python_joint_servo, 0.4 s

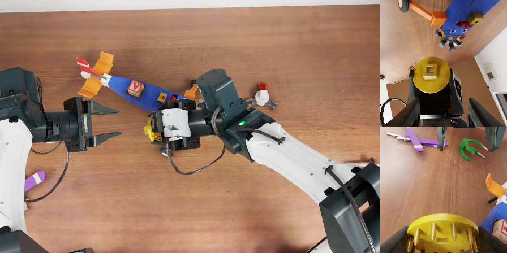R joints 34 98 60 -2 -44 -51, 297 93 180, 7 89 -46, 94 9 32, 55. L joints 13 85 69 -66 54 -75, 296 176 220, 25 -77 -59, 95 6 32, 42. Camera 24 20 904, 36 0 -93, -3 -100 -1
right.servo_j([0.591, 1.704, 1.048, -0.040, -0.764, -0.891])
right.gripper.move(0.055)
left.servo_j([0.221, 1.485, 1.199, -1.156, 0.934, -1.313])
left.gripper.move(0.042)

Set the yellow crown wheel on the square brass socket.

right.servo_j([0.580, 1.744, 1.036, 0.108, -0.865, -0.801])
right.gripper.move(0.014)
left.servo_j([0.213, 1.494, 1.164, -1.136, 0.973, -1.325])
left.gripper.move(0.041)
